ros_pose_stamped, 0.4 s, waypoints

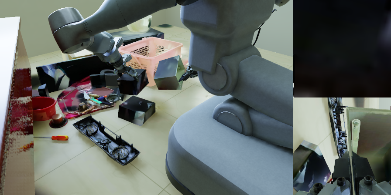R 216 -68 244, 13 91 -40, 4 40 92, 3. L 445 63 205, 4 -53 -84, -96 -26 12, 95. Camera -424 737 780, 63 -57 -53, -67 -74 0
right_pose: {position: {x: 0.2165, y: -0.0681, z: 0.2438}, orientation: {x: 0.053, y: 0.834, z: 0.547, w: 0.045}}
right_gripper: {position: 0.0030}
left_pose: {position: {x: 0.4445, y: 0.0626, z: 0.2049}, orientation: {x: 0.773, y: -0.570, z: 0.184, w: 0.210}}
left_gripper: {position: 0.0949}

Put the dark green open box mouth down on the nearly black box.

right_pose: {position: {x: 0.2137, y: -0.0961, z: 0.2430}, orientation: {x: -0.017, y: 0.817, z: 0.566, w: 0.111}}
right_gripper: {position: 0.0000}
left_pose: {position: {x: 0.4203, y: 0.0693, z: 0.1848}, orientation: {x: 0.736, y: -0.638, z: 0.156, w: 0.164}}
left_gripper: {position: 0.0539}
